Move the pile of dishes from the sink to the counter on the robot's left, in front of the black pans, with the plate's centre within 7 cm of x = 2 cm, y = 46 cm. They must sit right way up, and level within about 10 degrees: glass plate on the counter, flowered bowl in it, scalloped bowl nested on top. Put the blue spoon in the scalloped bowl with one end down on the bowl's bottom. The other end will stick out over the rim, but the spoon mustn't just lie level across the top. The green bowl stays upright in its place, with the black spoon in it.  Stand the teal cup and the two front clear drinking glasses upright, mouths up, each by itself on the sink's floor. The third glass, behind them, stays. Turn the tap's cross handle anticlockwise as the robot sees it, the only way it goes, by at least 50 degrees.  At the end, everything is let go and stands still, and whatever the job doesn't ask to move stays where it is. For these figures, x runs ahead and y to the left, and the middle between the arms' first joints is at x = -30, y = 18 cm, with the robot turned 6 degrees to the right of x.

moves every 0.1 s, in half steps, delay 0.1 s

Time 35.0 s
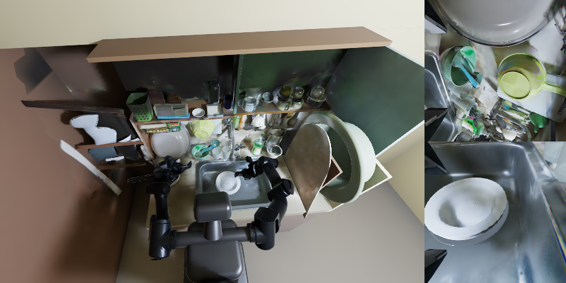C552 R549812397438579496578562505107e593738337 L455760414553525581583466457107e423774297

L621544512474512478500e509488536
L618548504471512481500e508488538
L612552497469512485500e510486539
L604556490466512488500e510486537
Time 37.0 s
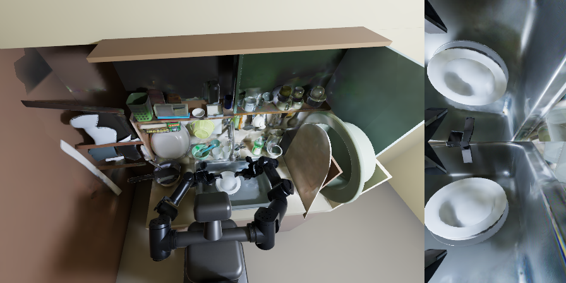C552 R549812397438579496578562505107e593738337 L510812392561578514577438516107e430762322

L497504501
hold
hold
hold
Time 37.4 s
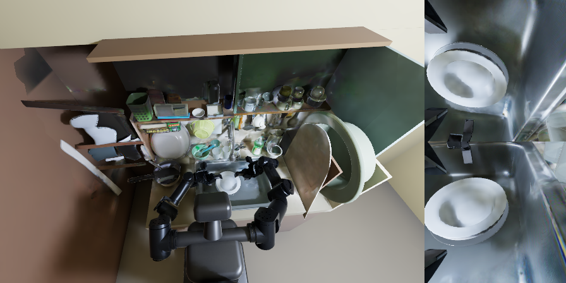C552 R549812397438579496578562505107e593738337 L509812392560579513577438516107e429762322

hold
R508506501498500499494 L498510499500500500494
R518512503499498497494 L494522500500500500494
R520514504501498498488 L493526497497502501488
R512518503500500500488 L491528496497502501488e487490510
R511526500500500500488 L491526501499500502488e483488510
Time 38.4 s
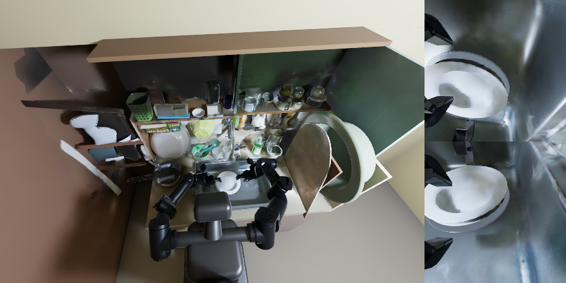C552 R553820397439579496579561505080e591736339 L508821391560579513577438516080e428760324

R507530499500500500488 L494526500500500500488
R502518501500500500491 L496518498499500502492e492490509
R499518497498500499495 L500514500e495488513
R496520500 L499518502
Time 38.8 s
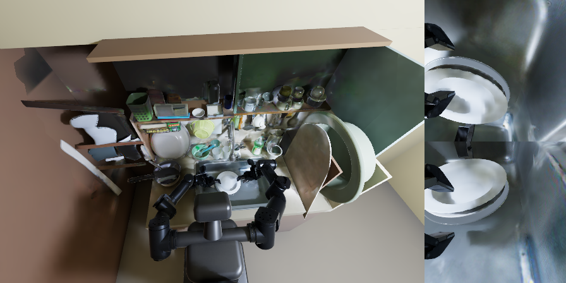C552 R555825397439579496579561505066e589737340 L507825391561579512577438516066e428760324

R491518501 L504520502
R489518500 L510518502
R486518498 L512516503
R484518496 L510516502
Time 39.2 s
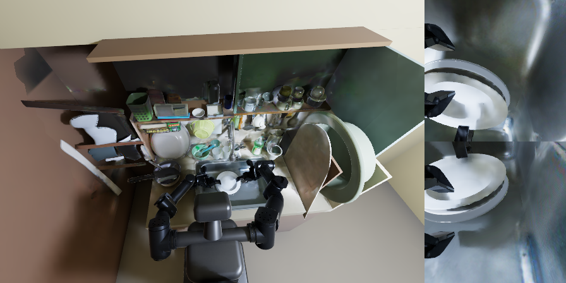C552 R553828398439579496579561505065e586738341 L508829392560579512577439516066e429759326

R493512497500500500494 L506508500500500500494
R499506497500500500494 L502502501500500500494e497492507
R501502498500500500488 L501500503500500500488e495492507
R500502500500500500488 L495504502501500503488
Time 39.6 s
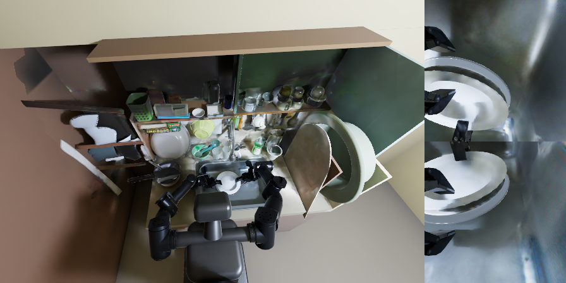C552 R552830397439579496579561505059e584739341 L510830392561579512577438516059e430758327

R500502500500500500488 L496502500500500500488
R500500500500500500488 L498502499500500500488
R498500499500500500488 L497502501500500500488
R500500500500500500488 L497502501500500500488
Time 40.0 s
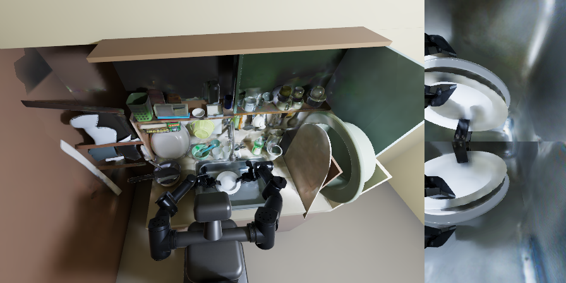C552 R552830397439579496579561505042e584739341 L510830392560579512577438516043e430758327

R501500498500500500488 L498500499500500500488
R501500498500500500494 L498500499500500500488
R503500499500500500494 L500500500500500500494
R502500501498500499494 L500500500500500500494
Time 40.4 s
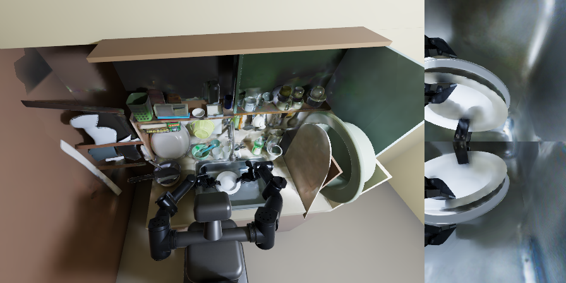C552 R551830397439579496579561506040e585739341 L509830392560579512577438516039e430758327

R501486498498500499504 L500484500500500500494
R501470498 L498470499500500500504
R493462495 L493462495
R488464488 L488464488
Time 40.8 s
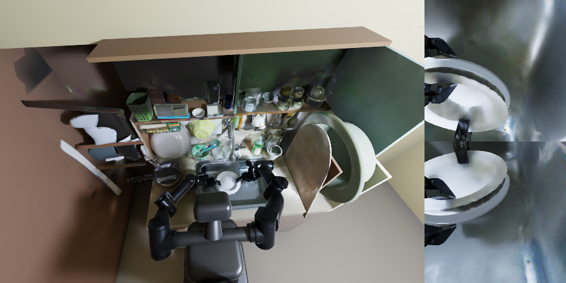C552 R551827396440579495579561505040e587739340 L509827391560579512578439516039e427758326

R474462474 L474462474
R466458462e557502457 L464456461
R460454455e556500454 L459452454
R462454451 L462452451e434502457
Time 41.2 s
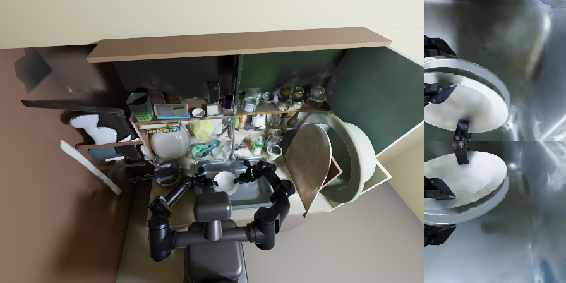C552 R545818390439579495579561504040e596740333 L503819385560579512578439516039e418760320

R459456452 L459450452e435496459
R458456452 L458450452
R458456450 L458450452
R458454452 L459450454
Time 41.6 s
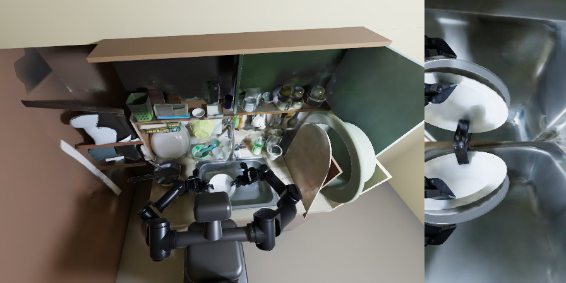C552 R536809380439579495579561505040e604740324 L494810374560579512578439516039e405760310

R458454452 L457450453
R458454452 L457450453
R458454452 L457450453
R458452452 L457450453
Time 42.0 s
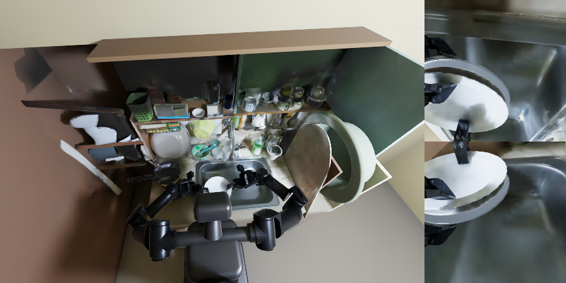C552 R527800370439579495579561504040e610739318 L485800364560579512577439516039e394756302

R461458458 L463456460
R467464464 L466462466
R482480481 L482478481
R493492495 L494490498
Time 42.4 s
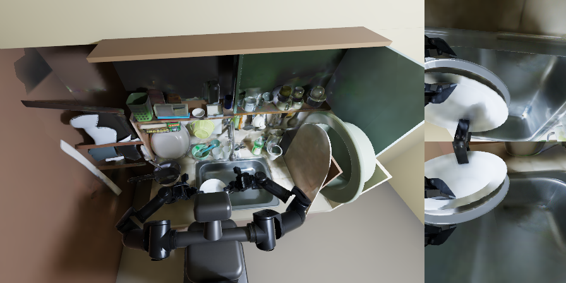C552 R520793361439579495579561505040e613737315 L478793356560579512577439516039e385751295

R499496502 L500494504
R499496502 L500494504
R499496502 L500494504
R498496504 L500494504
L500496504
L498496504
L499498502
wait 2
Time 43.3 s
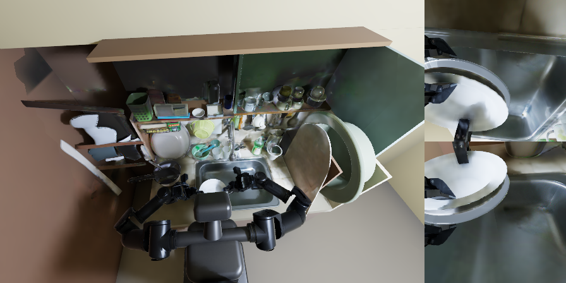C552 R520792361439579496579561505040e613738315 L478792356560579512577439516039e384750294

hold
R488500497 L488500497
R476500494 L476500494
R471500492 L471502492
R472502490 L471502492
R482502492 L481502494
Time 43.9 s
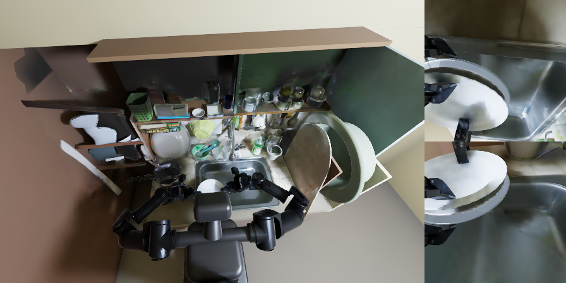C552 R515792361439579496579561505040e611739316 L473792355560579513577438516039e382747292

R481502494 L481502494
R475502492 L475504492
R470502489 L469502491
R470500489 L469502491
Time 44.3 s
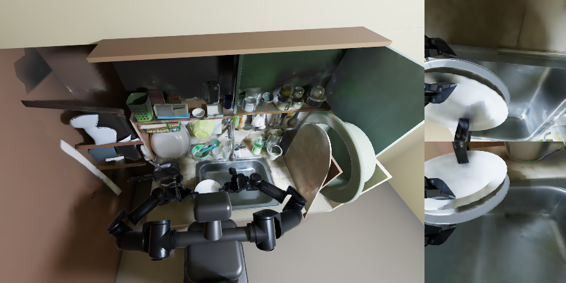C552 R511792360439579496579561505040e609741317 L469792354560579513577438515039e379744290

R470502489 L471504492
R472502490 L472504490
R470502489 L470504489
R475502492 L475502492
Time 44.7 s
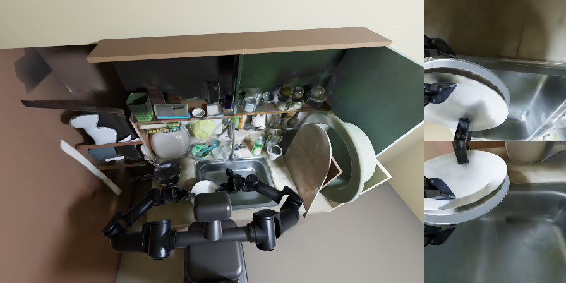C552 R505792358439579496579561505040e606744318 L463792353560579513577438515039e375740288

R475500492 L474502494
R473500491 L473504493
R469502491 L471504492
R469502491 L469504491
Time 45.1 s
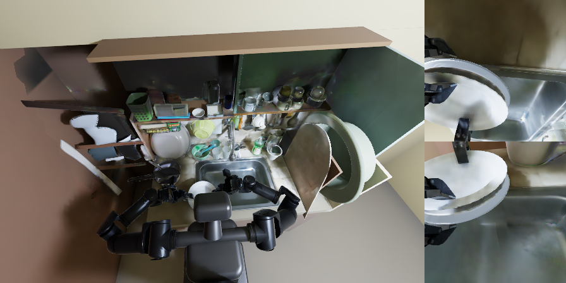C552 R500792357439579496579561504040e603746319 L458792352560579513577438515039e373735285

R469500491 L469504491
R470500489 L469502491
R470500489 L469504491
R472500490 L471504492
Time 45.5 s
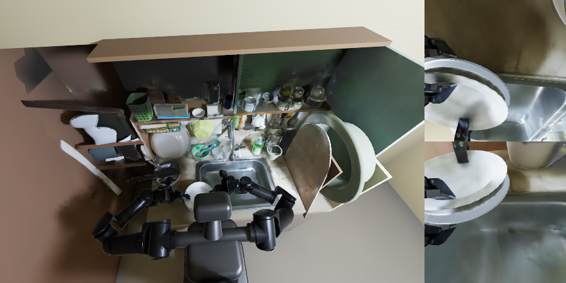C552 R494792356439579496579561504040e600749321 L452792350561579513577438515039e370730283

R472500490 L472504490
R469500491 L469504491
R467500490 L469504491
R469500491 L469504491
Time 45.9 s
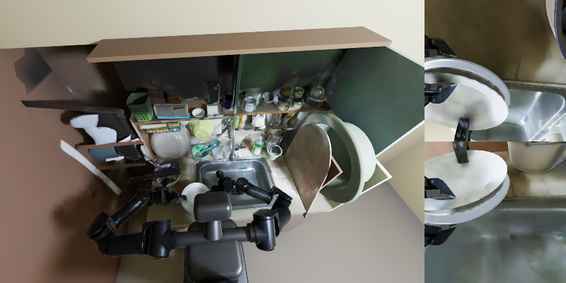C552 R488792354439579496579561505040e596752322 L446792349561579513577438515039e368724282

R470500489 L470504489
R470500489 L470504489
R470500489 L469504491
R469500491 L469504491
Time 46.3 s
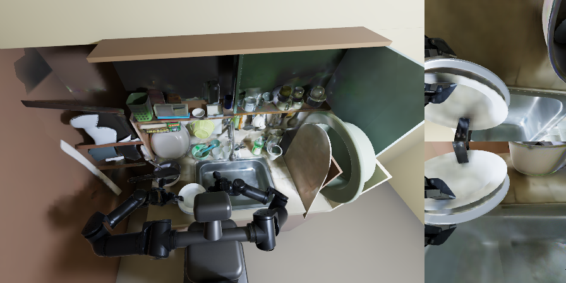C552 R483792353439579496579561505040e592754323 L440792348561579513577438515039e367717281

R469500491 L469504491
R470500489 L469504491
R470500489 L470504489
R468500489 L468504489
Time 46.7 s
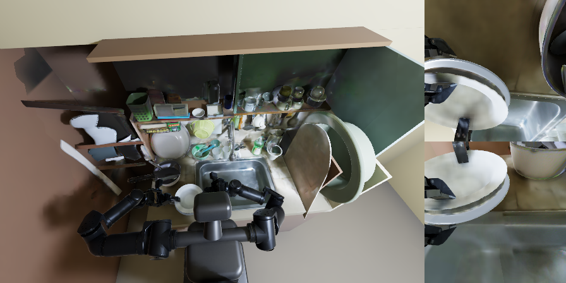C552 R477792352439579496579561505040e587756324 L435792347561579513577438515039e366711281

R468500489 L468504489
R470500489 L470504489
R470500489 L469506491
R470500489 L469506491
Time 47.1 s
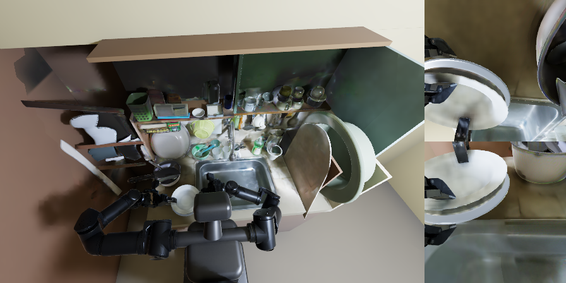C552 R471792351439579496579561504040e583758325 L429792345561579513577438515039e365704281

R470500489 L470506489
R468500489 L468506489
R467500490 L467506490
R467500490 L467504490
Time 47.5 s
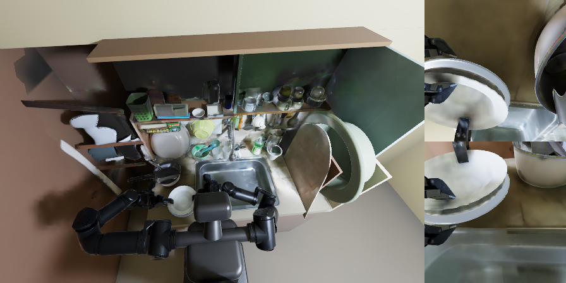C552 R465793349439579496579561504040e578760326 L423792344561578513577438515039e365699281

R469500491 L467504490
R470500489 L469504491
R470500489 L469504491
R470500489 L469504491
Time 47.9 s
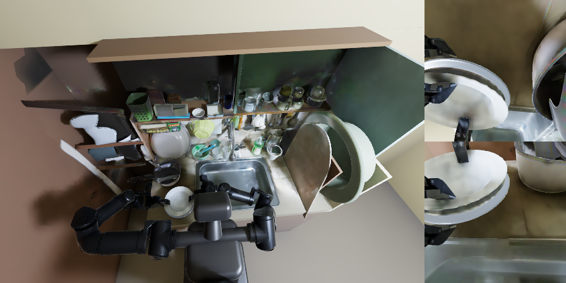C552 R460793348439579496579561504040e573761326 L417793343561579513577438515039e366696281

R470504489 L469508491
R472506490 L471510492
R473506491 L473512491
R475506492 L475510492
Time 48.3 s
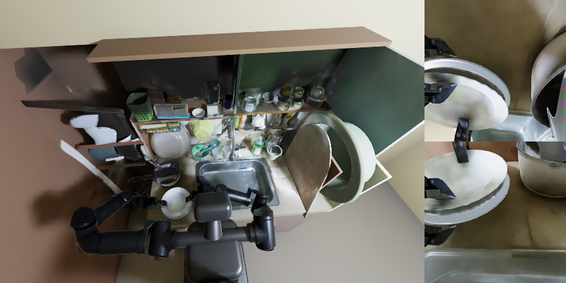C552 R454794347439579496579561504040e568762327 L412794341561579513577438515039e366695280

R477504492 L477510492
R479504493 L479508493
R481504494 L481508494
R483502493 L483508495
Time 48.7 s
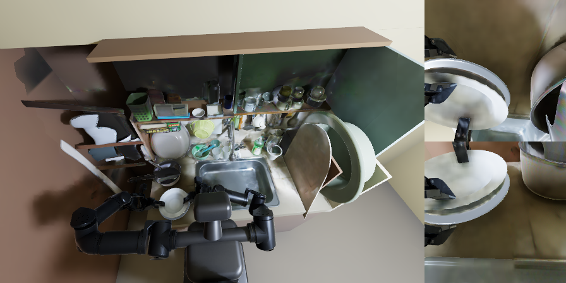C552 R450795346439579496579561505040e565763327 L408795341561579513577438515039e366694280

R485502494e493494510 L485508494
R489502495e499490513 L489506495
R491502496 L491506496
R491502496 L491508496
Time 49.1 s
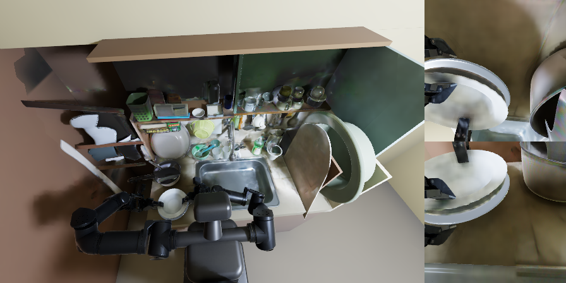C552 R448796346439579496579561504040e563762328 L406796340560579512577438515039e366695280

R492504494 L489510495
R490504493 L490510493
R490504493 L490510493
R490504493 L489510495
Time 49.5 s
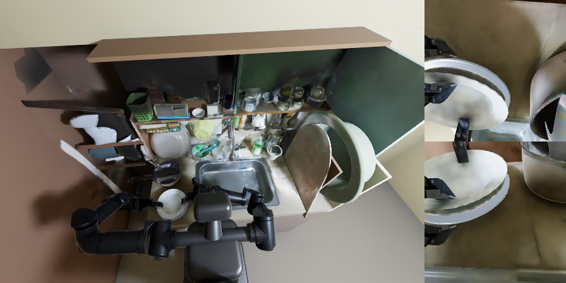C552 R447797345439579496579561505040e562762329 L405797340560579513577438515039e366695280

R492504494e500492511 L491508496
R492506494e502490512 L492510494
R495506496 L493510495
R495508496 L495512496
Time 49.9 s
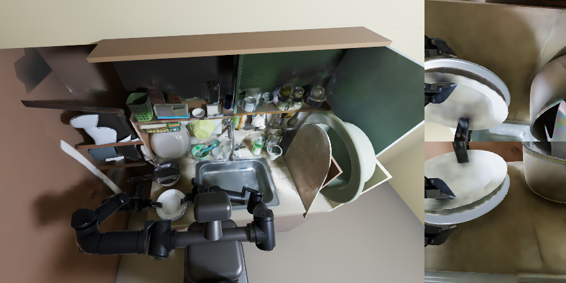C552 R446798345439579496579561504040e562761330 L403798340560579512577438515039e366696280

R495508496 L494514498
R495508496 L494512498
R495504496 L495508496
R495500496 L495506496
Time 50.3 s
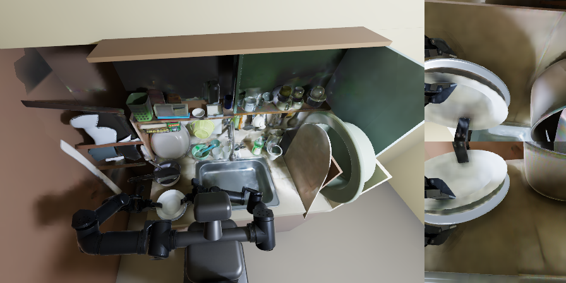C552 R445800345439579496579561504040e561761330 L403799340560579513577438515039e365698280

R498500495e502494505 L497506497
R498500495e504494506 L498504495
R498500495 L498504495
R498500495 L498504495
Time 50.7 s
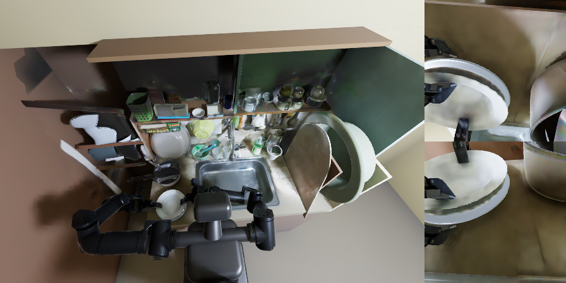C552 R445800345439579496579561504040e561760331 L403800340560579513577438515039e365698280

R498500495 L498504495
R500500496 L498504495
R500502496 L499502497
hold
hold
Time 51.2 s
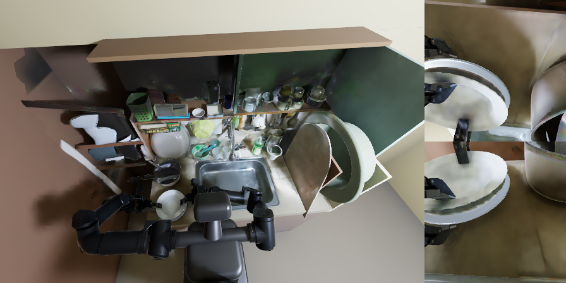C552 R445800345439579496579561505040e561760331 L402800339560579512577438516039e365698280

hold
R500502500500500500522 L500500500500500500524
R500502500500500500522 L500500500500500500524
R501500503500502500517 L503500499500500500517
R500498504 L503500499
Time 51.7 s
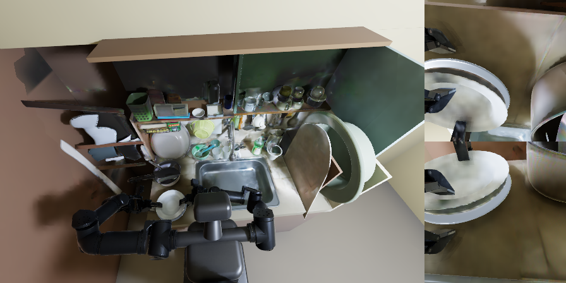C552 R444800344439579495579561505059e561760331 L402800339560579513577439516060e365698280

R502500505
R502500505
hold
R512484503 L488484497
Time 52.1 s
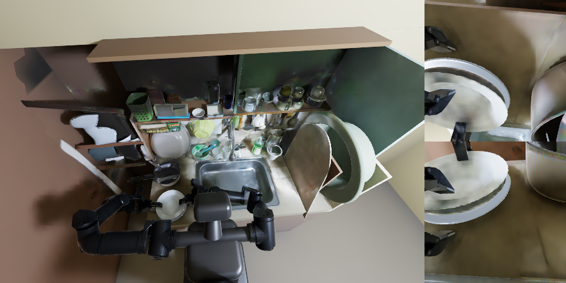C552 R445800344439579495579561505062e562760331 L402800339560579512577439516062e365697280

R525468502 L476468496
R527454503 L471456496
R524450504 L476452496
R516430504 L487432499
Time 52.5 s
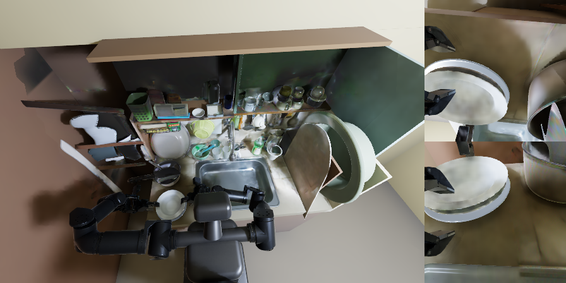C552 R449794344439579495579561504062e565759331 L398793338560579512577438516062e366690280

R511412505 L499416502
R504418506 L503424503
R502434505 L504440502
R499464502e504478521 L502468501
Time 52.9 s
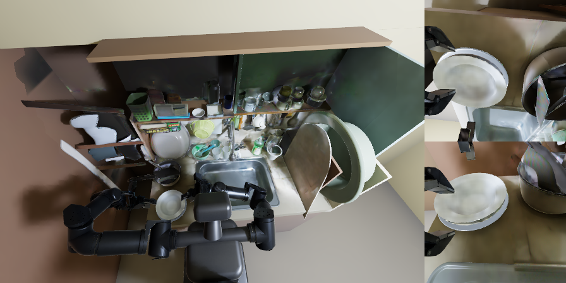C552 R452779345439579495579561504062e566756334 L398779338560579512577439516062e369680278

R497486501e504482517 L499490502
hold
hold
hold
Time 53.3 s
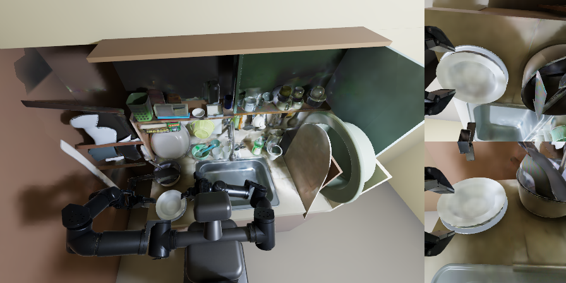C552 R451776345439579496579561504062e567754336 L398776338560579512577439516062e370677278

hold
R500498500504498500500e501496503
R500500504513494501500e505490509
R501502509525486502500e511480515
R505506513539480499500e514470523
R513510516548472499500e521458528
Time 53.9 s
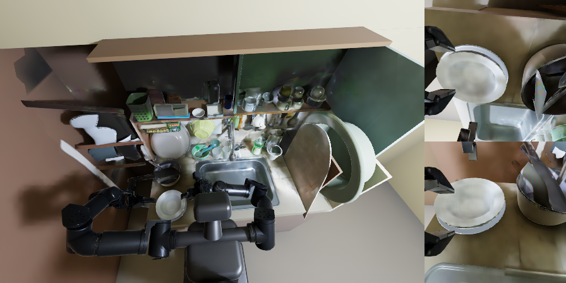C552 R451776346438578502577561518062e568751339 L398776338560579512577439516062e370677278

R520516515554464495500e525450532
R533526518557460489500e527440533
R546534519558454486500e532434533
R564544527560450477500e535428530
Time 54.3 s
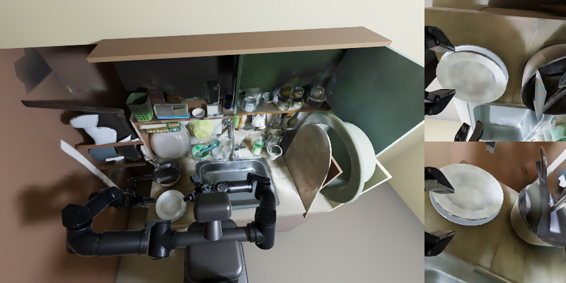C552 R456781349438577516568543559062e573741344 L398776338560579512577439516062e370677278

R586552534558448470500e537422526
R606556547555448462500e539418521
R628556561549454456500e539418515
R646548575545458450500e540418508
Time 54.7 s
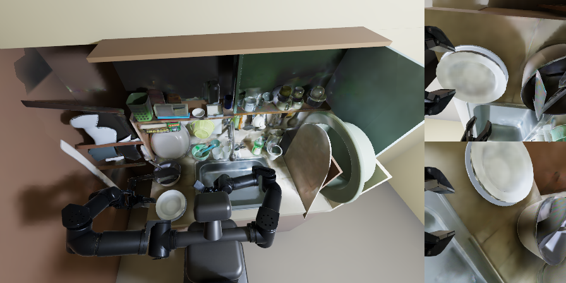C552 R474792356448581525543499590062e581726349 L398776338560579512577439516062e370677278

R661536586540464445500e539420501
R669520593534472445500e538424497
R670502596530482445500e536430491
R665486592528488449500e533436488
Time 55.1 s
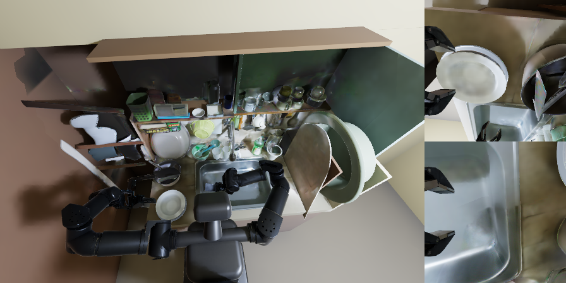C552 R507800373474589538511464593062e589711349 L398776338560579512577439516062e370677278

R650474581524492454500e530444485
R634466568519498460500e526454485
R607464554515500469500e521464485
R579470540512502477500e515474489
